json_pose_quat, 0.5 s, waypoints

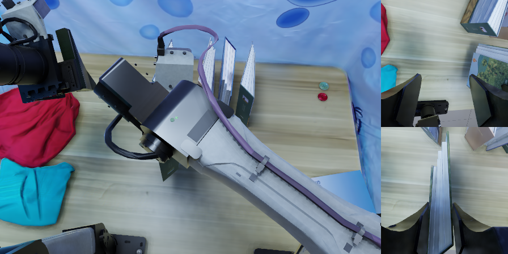R 251 70 238, 57 10 -82, 6 -100 -7, 30. L 294 259 288, 52 -14 -84, 15 -96 25, 70. Camera 54 -5 730, 37 7 -93, 9 -100 -4
{"right": {"position": [0.251, 0.070, 0.238], "rotation": [0.045, -0.953, -0.019, -0.300], "gripper": 0.030}, "left": {"position": [0.294, 0.259, 0.288], "rotation": [0.101, 0.953, 0.106, 0.263], "gripper": 0.070}}

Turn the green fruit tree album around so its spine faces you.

{"right": {"position": [0.251, 0.028, 0.292], "rotation": [0.324, -0.903, 0.083, -0.269], "gripper": 0.000}, "left": {"position": [0.317, 0.208, 0.305], "rotation": [0.369, 0.836, 0.230, 0.334]}}
